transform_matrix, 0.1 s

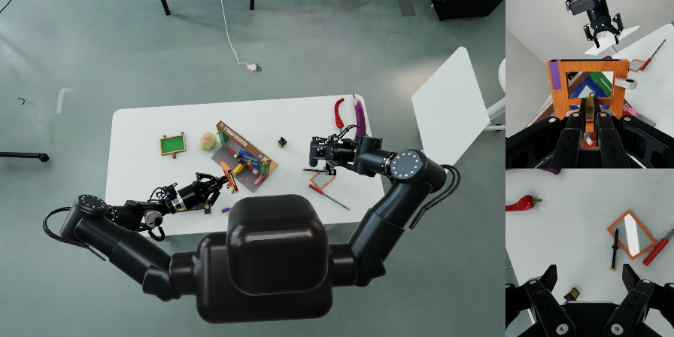R 389 -289 154, 32 -4 -95, -93 14 -33, 83. L 304 107 220, 45 -87 -18, -73 -24 -64, 11. Camera 9 17 1214, 31 -1 -95, -7 -100 -1
right matrix: -0.145 -0.935 0.324 0.389 -0.989 0.140 -0.039 -0.289 -0.009 -0.326 -0.945 0.154; gripper: 0.083
left matrix: -0.510 -0.732 0.451 0.304 -0.422 -0.243 -0.873 0.107 0.749 -0.636 -0.185 0.220; gripper: 0.011

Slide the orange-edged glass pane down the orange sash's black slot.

right matrix: -0.146 -0.935 0.324 0.389 -0.989 0.142 -0.037 -0.289 -0.011 -0.326 -0.945 0.154
left matrix: -0.536 -0.716 0.448 0.295 -0.358 -0.288 -0.888 0.086 0.765 -0.636 -0.102 0.224; gripper: 0.000
